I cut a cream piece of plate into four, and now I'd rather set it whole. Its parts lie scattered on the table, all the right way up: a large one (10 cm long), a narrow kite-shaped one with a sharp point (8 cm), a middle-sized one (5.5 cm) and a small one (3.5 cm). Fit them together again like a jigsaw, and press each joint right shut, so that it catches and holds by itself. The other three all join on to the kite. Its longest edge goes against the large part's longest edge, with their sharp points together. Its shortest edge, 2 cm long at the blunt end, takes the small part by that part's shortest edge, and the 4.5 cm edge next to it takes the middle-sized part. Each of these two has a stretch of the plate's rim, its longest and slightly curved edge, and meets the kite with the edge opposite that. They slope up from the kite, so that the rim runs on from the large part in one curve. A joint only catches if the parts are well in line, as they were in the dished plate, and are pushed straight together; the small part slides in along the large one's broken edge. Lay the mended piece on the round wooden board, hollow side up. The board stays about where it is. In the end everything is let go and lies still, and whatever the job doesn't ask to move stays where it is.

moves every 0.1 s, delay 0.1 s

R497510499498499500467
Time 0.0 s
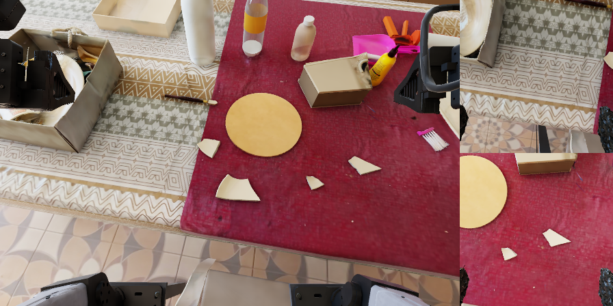C563 R569563304500588548600499501094 L432566305501590544600500498094

R495520498495497500467
R490536496492494500482
R487544495491492499500
R484553494490490498500
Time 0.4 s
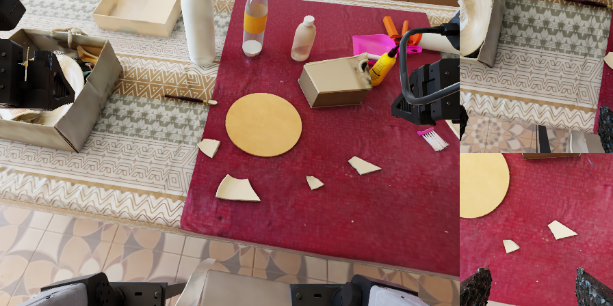C563 R567572303497592540600501504062 L432566305501590544600500498094

R483556494490489497500
R484557495490489496500
R484557497490488496500
R486555498490489495500
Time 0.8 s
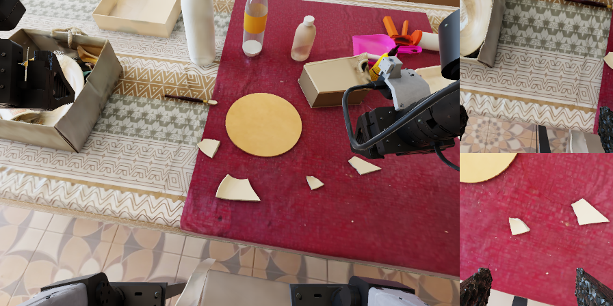C563 R559595299494597521599503516061 L432566305501590544600500498094

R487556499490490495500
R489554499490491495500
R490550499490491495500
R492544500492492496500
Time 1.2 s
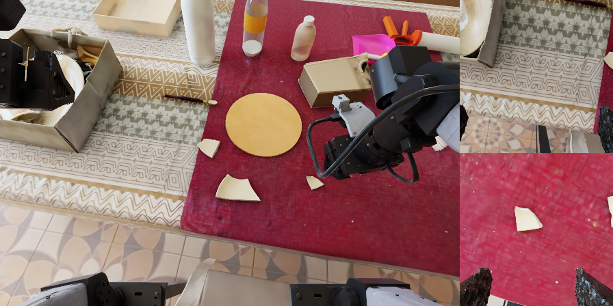C563 R555613297495600508597502526061 L432566305501590544600500498094

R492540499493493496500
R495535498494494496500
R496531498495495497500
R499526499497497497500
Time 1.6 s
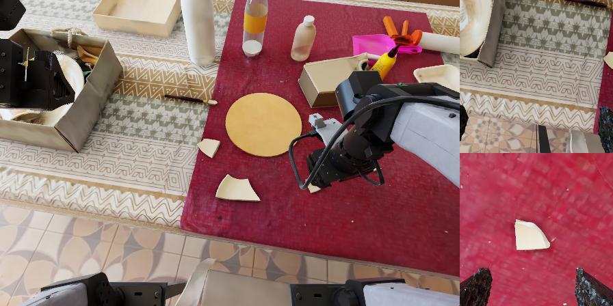C563 R552624297497600501595502531061 L432566305501590544600500498094

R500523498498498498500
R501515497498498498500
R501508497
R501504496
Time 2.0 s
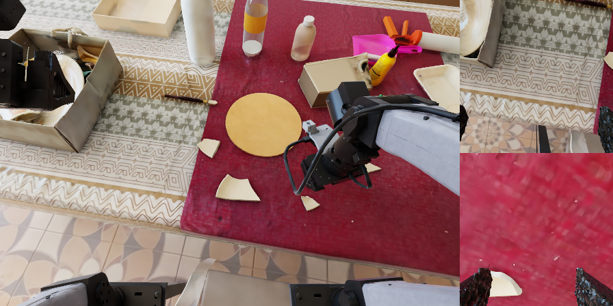C563 R552629298498600501595501532061 L432566305501590544600500498094

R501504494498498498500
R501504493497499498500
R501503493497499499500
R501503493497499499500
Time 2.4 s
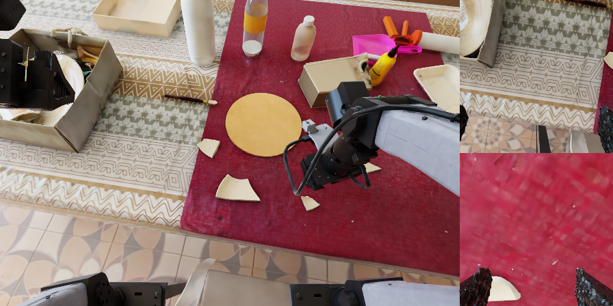C563 R552630299498600502595501532061 L432566305501590544600500498094

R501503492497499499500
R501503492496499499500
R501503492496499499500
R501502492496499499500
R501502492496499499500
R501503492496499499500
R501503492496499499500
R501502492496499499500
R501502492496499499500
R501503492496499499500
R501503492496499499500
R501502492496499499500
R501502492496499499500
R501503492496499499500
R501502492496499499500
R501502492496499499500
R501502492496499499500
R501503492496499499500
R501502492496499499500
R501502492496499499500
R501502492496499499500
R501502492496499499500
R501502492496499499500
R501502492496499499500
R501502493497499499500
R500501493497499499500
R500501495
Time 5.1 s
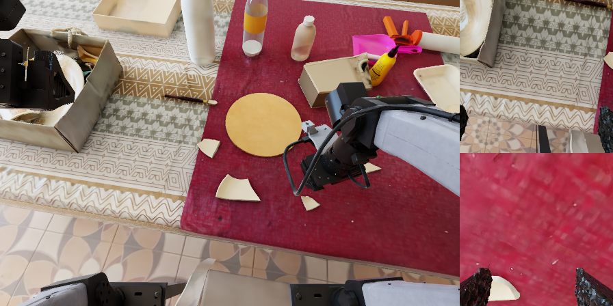C563 R552630299499600501594501533061 L432566305501590544600500498094

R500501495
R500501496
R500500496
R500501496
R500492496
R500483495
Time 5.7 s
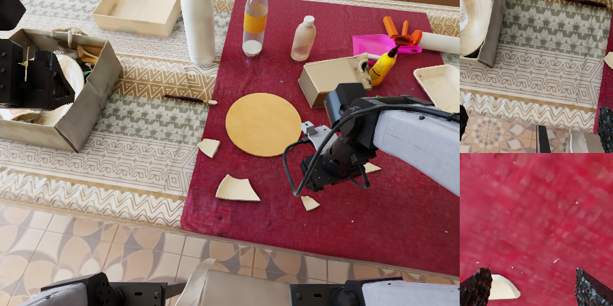C563 R552630298499600500594501533061 L432566305501590544600500498094

R497479486
R493475480501501500500
R491480475503502500500
R491490470503504500500
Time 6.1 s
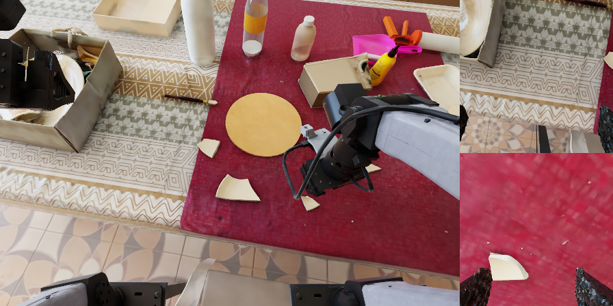C563 R551627294500600498594501535061 L432566305501590544600500498094

R494504469500505500500
R496511474499506500500
R498511487501505500500
R498510497503504501500
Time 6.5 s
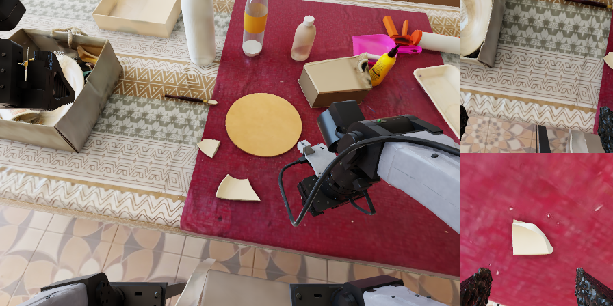C563 R549629284500600496594501534061 L432566305501590544600500498094

R498505506506504501500
R498501510507503501500
R498498510507503501500
R498497509506503501500
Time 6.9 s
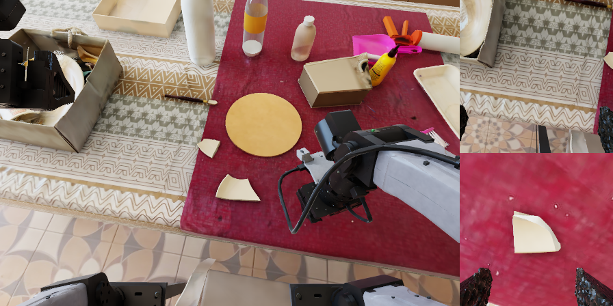C563 R549631282500600495594501533061 L432566305501590544600500498094

R498497508506503501500
R498497508505502501500
R498497508505502501500
R498497508505502501500
R498497508505502501500
R498497508505502501500
R498497507505502501500
R498497507505502501500
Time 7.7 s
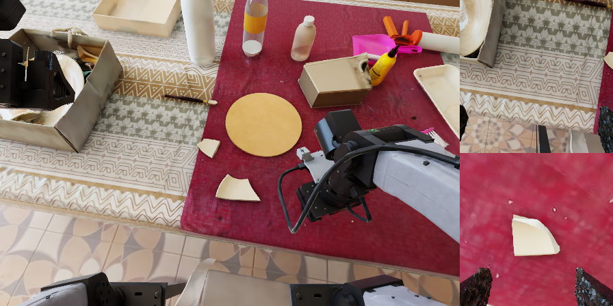C563 R549631283500600496595501532061 L432566305501590544600500498094

R499497505504501501500
R499498504504501501500
R499498503503501501500
R499498503503501501500
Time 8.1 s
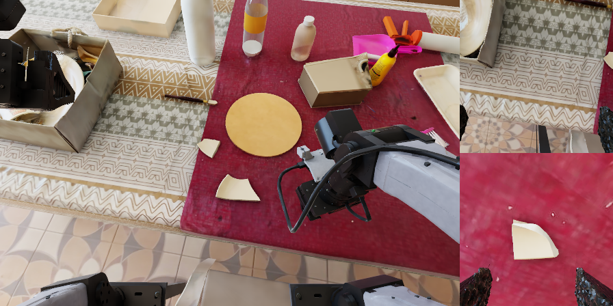C563 R548631283500600497595501532061 L432566305501590544600500498094

R499498503
R499498503
R499498502
R499498502
R499498502
R499498502
R499498502
R499498502
hold
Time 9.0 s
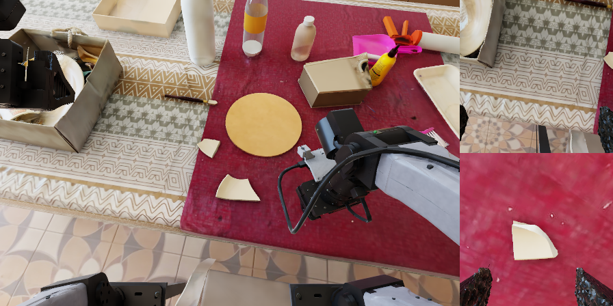C563 R548631284500600499595501531061 L432566305501590544600500498094

hold
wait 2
R500506501
R499511502
R499514502
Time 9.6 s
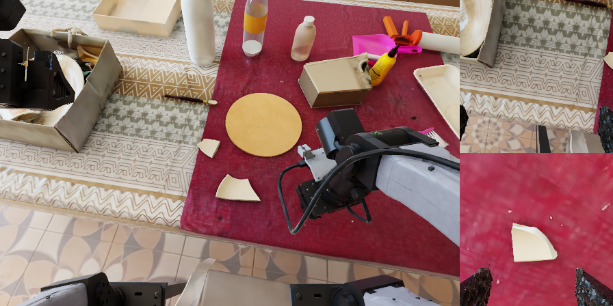C563 R548631284499600500595500531061 L432566305501590544600500498094

R499514503
R499511503
R499508502
R499505501
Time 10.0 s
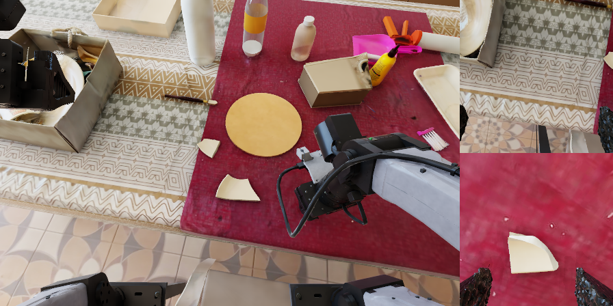C563 R548634285499600502595500531061 L432566305501590544600500498094

R499505500
R500505499
R500505498
R500505498497500500500
R500505498497500500500
R500505498497500500500
R500505498497500500500
R500505498497500500500
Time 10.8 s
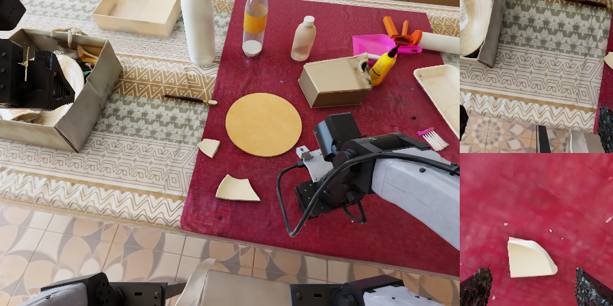C563 R548634285499600502595500531061 L432566305501590544600500498094

R500504498
hold
hold
hold
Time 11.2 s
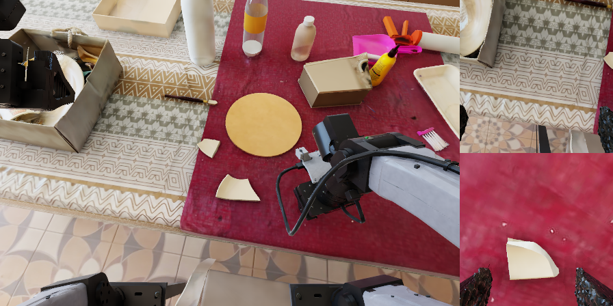C563 R548635285500600500595500531061 L432566305501590544600500498094

R500502500
R499504499
R500506497498500499500
R501507494
R500505495498500499500
R500505495
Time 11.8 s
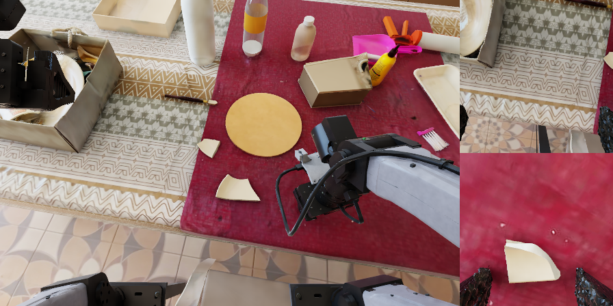C563 R548636284500600499595500531061 L432566305501590544600500498094

R500505495
R500504495
R500503496
R499502498499500500500
R499502498499500500494
R499502499500500500494
R499502499500500500488
R499502498499500500488
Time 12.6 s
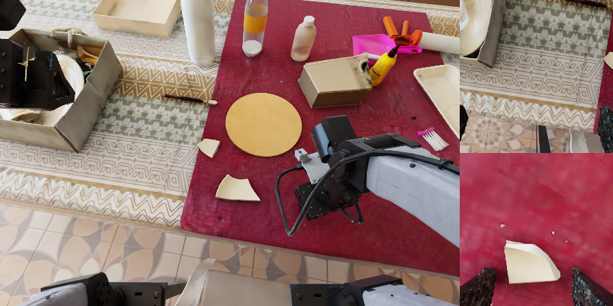C563 R548636285500600499595500530055 L432566305501590544600500498094

R499502498499500500488
R500502498499500500488
R500502498499500500488
R500502498499500500488
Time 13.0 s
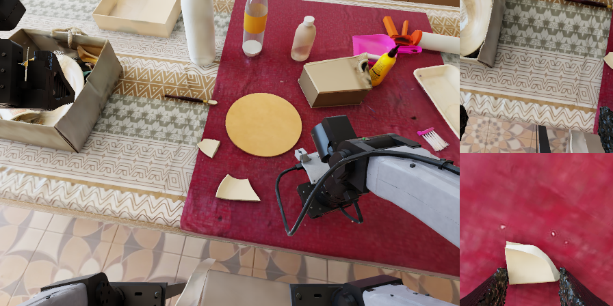C563 R548636285500600500595500530035 L432566305501590544600500498094

R500502498499500500488
R500502498499500500488
R500502497499500500494
R500502498499500499494
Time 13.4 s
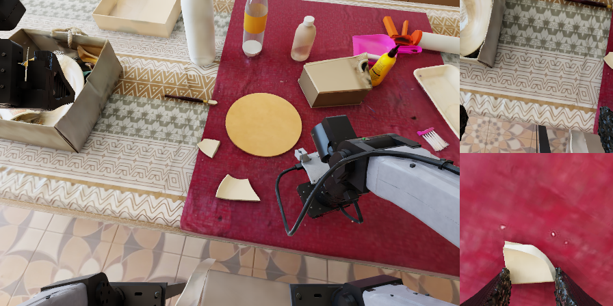C563 R548636285500600500595500530033 L432566305501590544600500498094

R500502498499500499494
R500502497499500500504
R500502497
R500502498
R500502498
R500502498
R500502497
R500502498
R500502498
R500502498
R500502498
R500502498
R500502498
R500492498
R500482498
R504469502499493499500
R508456506499485499500
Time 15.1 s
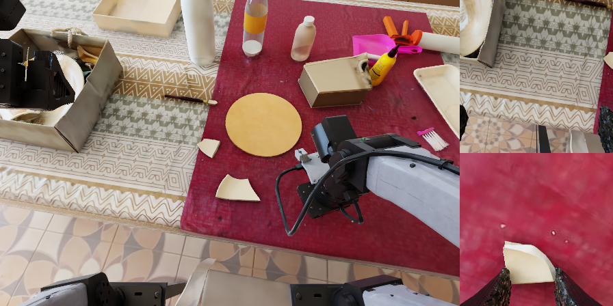C563 R548635284500600498595501531033 L432566305501590544600500498094

R514460515501472499500
R520472516501462499500
R524485514499455499500
R525490516499451498500
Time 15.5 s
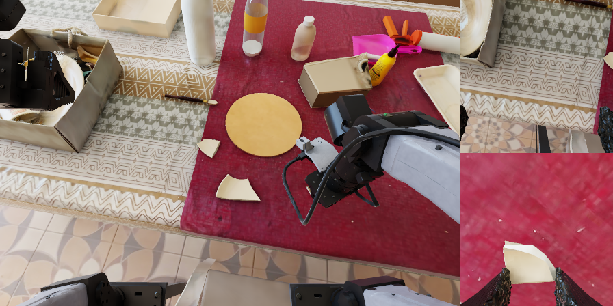C563 R551628290499600500586500551033 L432566305501590544600500498094

R523491519500451498500
R522490521501451498500
R520490522502455498500
R520490523503458498500
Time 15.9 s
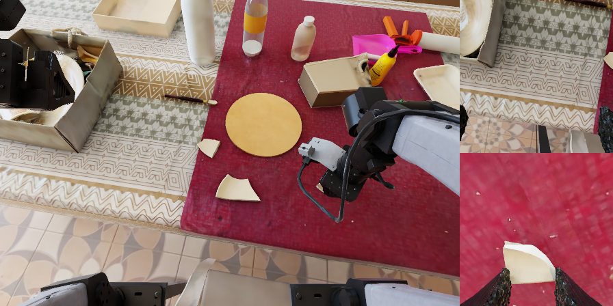C563 R559628294500600498552502585033 L432566305501590544600500498094

R518492522503462498500
R517492522504465499500
R513499520504473499500
R511506517504479499500
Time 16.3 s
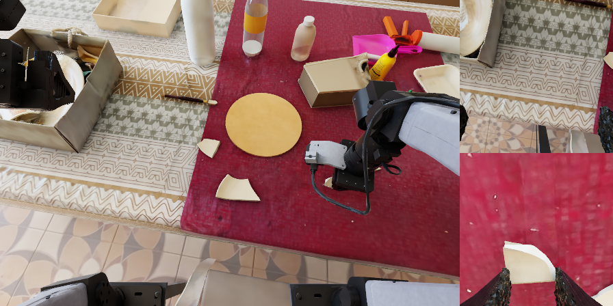C563 R563630298500600497523502597033 L432566305501590544600500498094

R507509514504486499500
R506511511504491498500
R504507506503495499500
R504502504502497499500
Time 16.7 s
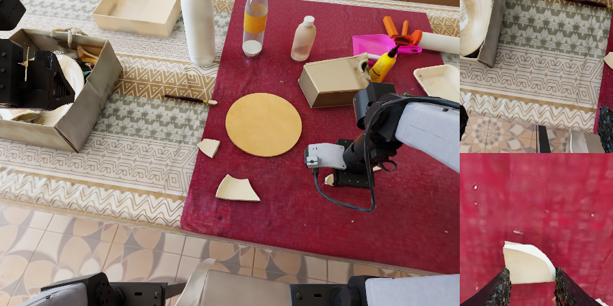C563 R564633300501600500513500599033 L432566305501590544600500498094

R504498504
R504497503
R504497502
R504497501
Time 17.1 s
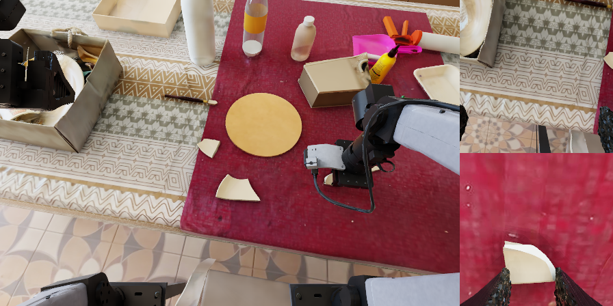C563 R564634301501600501512499599033 L432566305501590544600500498094

R504497501
R504497501
R504497501
R504497501
R503497501
R502497501
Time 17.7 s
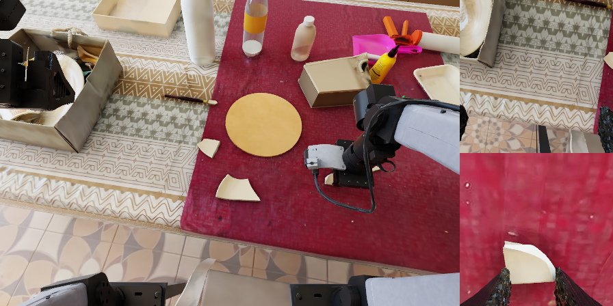C563 R564634301501600501512499599033 L432566305501590544600500498094

R501497501
R501497501
R501497501
R500497501
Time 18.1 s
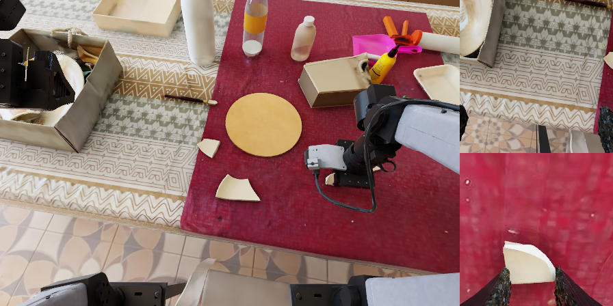C563 R565634301501600501511499599033 L432566305501590544600500498094

R500497501
R500497501
R500497501
R500497501
R500497501
R500500501
R499503500
R499506499
R499507499
R499509499
R499510499
R499511499
R499512499
R499512498
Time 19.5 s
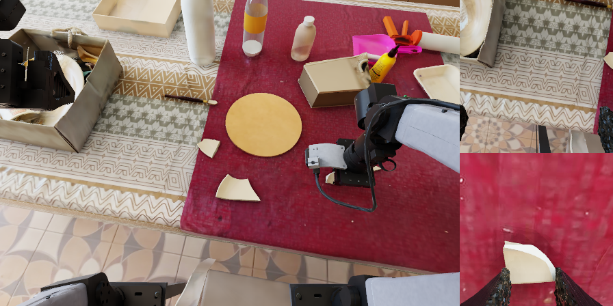C563 R565634302501600502511498599033 L432566305501590544600500498094

R499512497
R499511496
R499510496
R499509496499500500516
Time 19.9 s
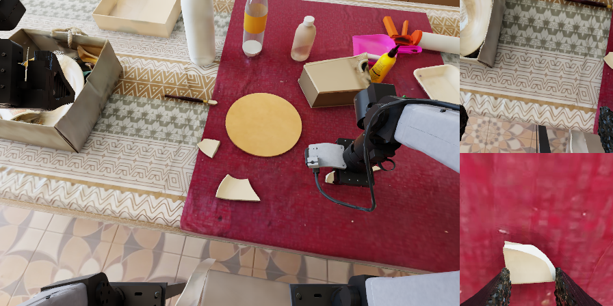C563 R565634302501600502511497599033 L432566305501590544600500498094

R499509496499500500516
R499509496499500500511
R499509496
R499509496
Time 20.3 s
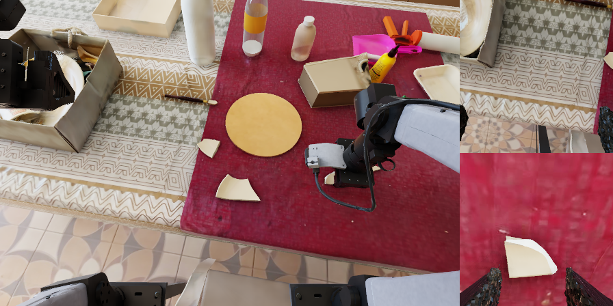C563 R565634302502600502511497599048 L432566305501590544600500498094

R499508496
R499506498
R499504499
R499504499
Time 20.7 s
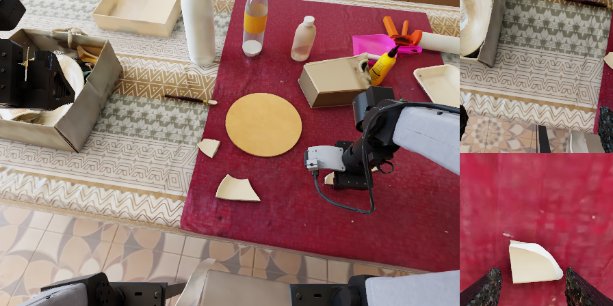C563 R565636302502600502511498599048 L432566305501590544600500498094

R499504498
R499504498
R499504498
R499504498
R499504498
R499503499
R499502499
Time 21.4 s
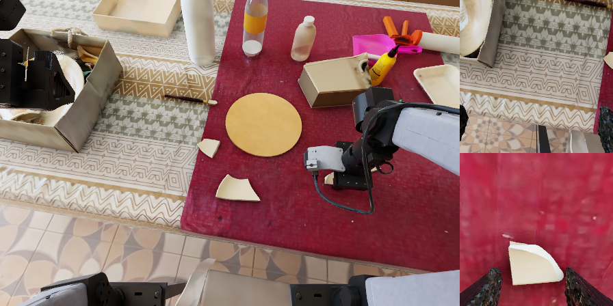C563 R565636301502600502511498599048 L432566305501590544600500498094

R499502499
R499502499
R499502499
R499502499
R499502499
R499502499
R500502499
R500502499
R499492499
R499483499
R503467501499503500500
R508452503499506500500
R521457510500515501500
R533470510499523501500
R536486507497526502522
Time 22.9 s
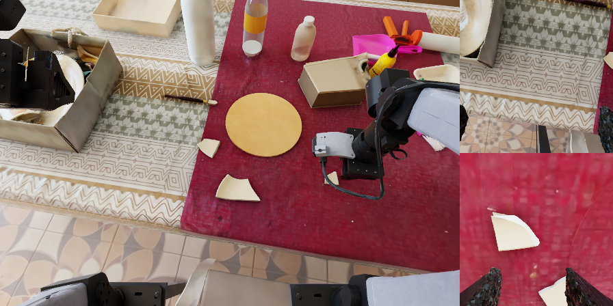C563 R571626306502600504522496598048 L432566305501590544600500498094

R532497507495526503522
R524504506496521503511
R519506506497518502500
R511507504499512502500
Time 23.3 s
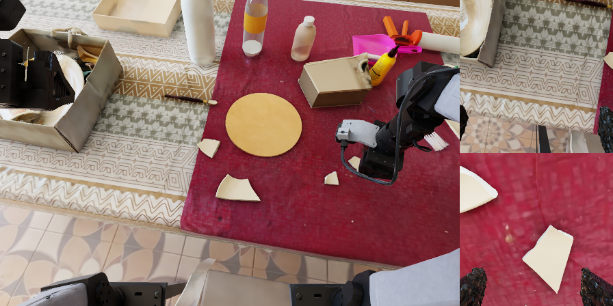C563 R581628308501600499541500591069 L432566305501590544600500498094

R506507506501508501500
R503502507502505500500
R501500507503504500500
R501499504502503501500
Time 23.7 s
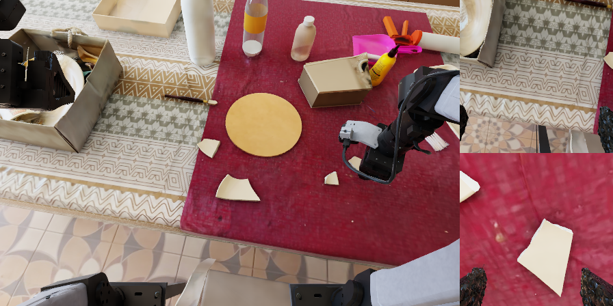C563 R583631308501600498547502588069 L432566305501590544600500498094

R500499503
R500499502
R500499502
R500499502
R500499502
R500499502
R499499502
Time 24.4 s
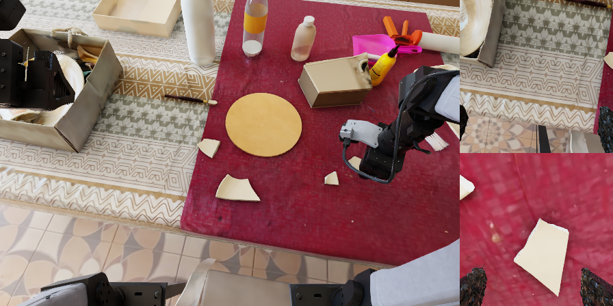C563 R583631309501600499548501588069 L432566305501590544600500498094

R499499502
R498499503
R498499503
R498499502
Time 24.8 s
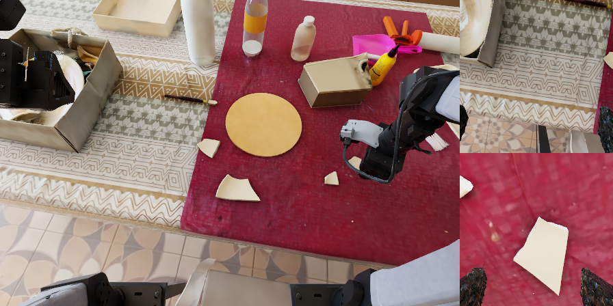C563 R583631309501600499549501587069 L432566305501590544600500498094

R498499503
R498499503
R498499503
R500503503
R501508503
R501511503
R501514502500501501500
R500514500
R499513500
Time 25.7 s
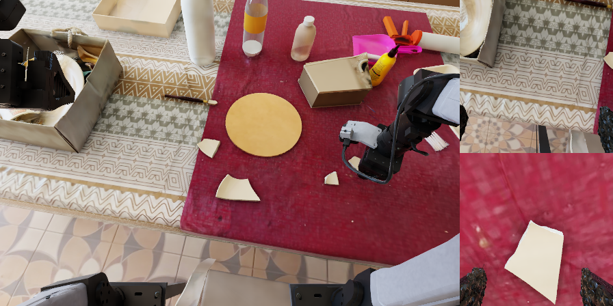C563 R584634310501600499550501587069 L432566305501590544600500498094

R498509498
R497507497499500502500
R497506496
R497506496
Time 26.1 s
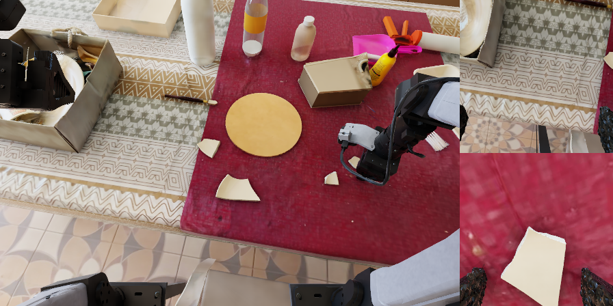C563 R584636310501600498550501587069 L432566305501590544600500498094

R497505496
R497504497
R497504497
R497504497
R497504497
R497504497
R497504497
R497504497
R497504497
R497504497
R497504497
R497504497
R497504497
R497504497
R497504497
R497504497500500501494
R497504497500500501494
R497504497499500502488
R497504496499500502488
R497504496499500502488
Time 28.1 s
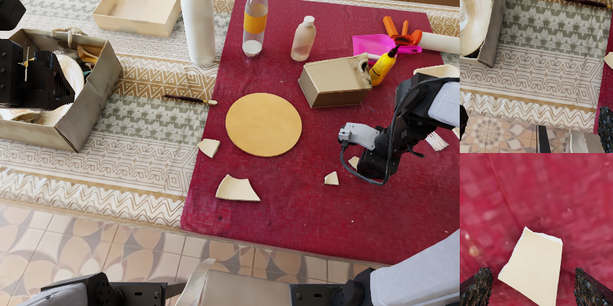C563 R584636310501600499550500587058 L432566305501590544600500498094

R496504496499500502488
R496504496499500502488
R496504496499500502488
R497504496499500502488
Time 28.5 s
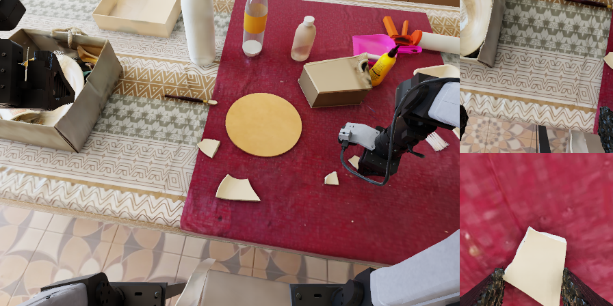C563 R584636310501600499550500587041 L432566305501590544600500498094

R496504496499500502488
R496504496499500502494
R497504496499500502494
R496504496499500502494
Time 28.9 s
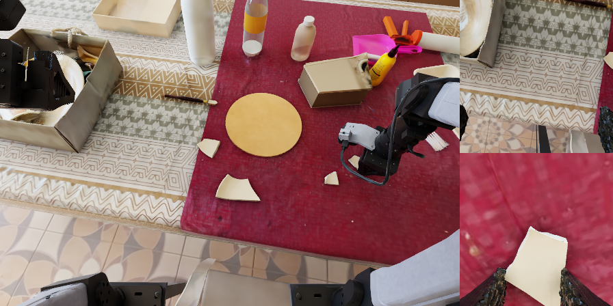C563 R584636310501600499550500587040 L432566305501590544600500498094

R496504496499500502504
R496504496
R497504496
R497504496
R497504496
R497504496
R496504496
R496504496
R497504496
R497504496
R496504496
R496504496
R497493496 L509505500502503500460
R497483496 L518511500503506500460
R492470496499509502500 L532519500507511500460
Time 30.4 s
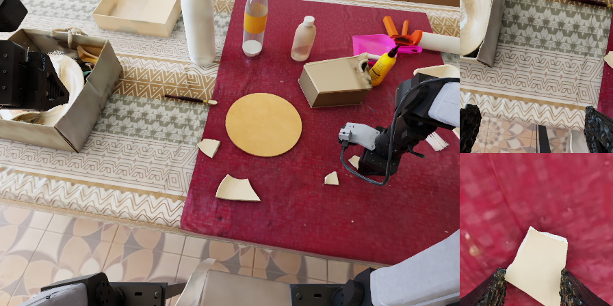C563 R584636310501600499550500586040 L434569305502590543600500496055

R487457497499517502500 L542519502511514499460
R481459500500530501500 L551521504515516498467
R476465502502540500500 L555522508518517497487
R471476500501546500500 L559524511519518495500
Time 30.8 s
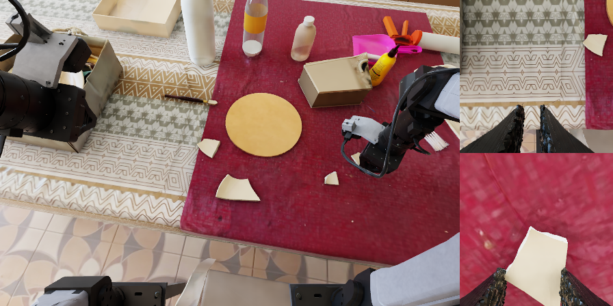C563 R583631309500600497566502575040 L448579302511589545598499478013

R470481500501549501500 L559523514520517494500
R472483500501552501500 L560520517520517493500
R472484499501553500500 L561519517520517492500
R471484498501553500500 L562518517521517490500
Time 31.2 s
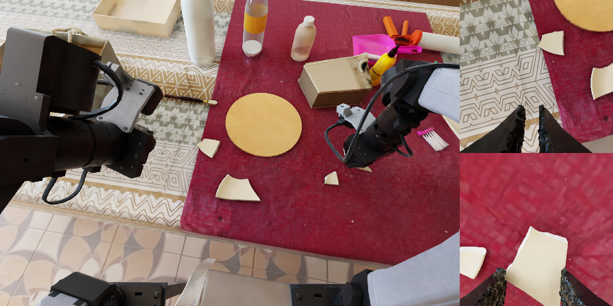C563 R574629311499600497594501533040 L470594300528583549588498453012

R471485497501554500500 L564517517521517488500
R472486496501554500500 L565514517520517487500
R473487497501554500500 L568512518520518486500
R473487497501554500500 L570515518518519485500
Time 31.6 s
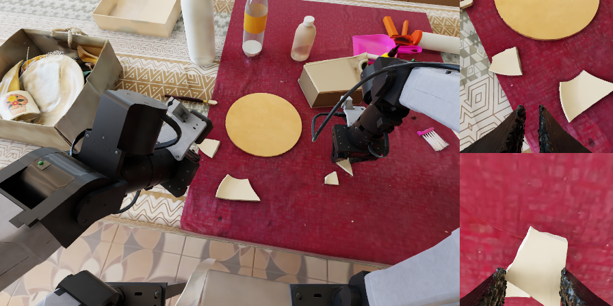C563 R567629312499600498599501489040 L486605300541576550578499437012

R473487498502554500500 L571517514517520484500
R473487498502554500500 L570513513516520483500
R474487499503554500500 L569507511517521482500
R475486501503552500500 L565503511516520481500
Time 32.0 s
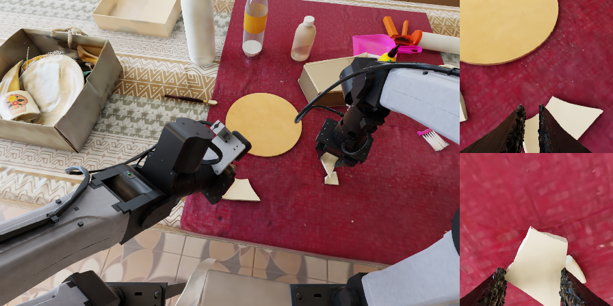C563 R557629311499600497578499437040 L506620302558568545563497422012

R477487501503550499500 L561501508515519482500
R479487503504546499500 L555499506514517483500
R480487503504543499500 L550498504512517484500
R483488504504538499500 L542497504511514486500
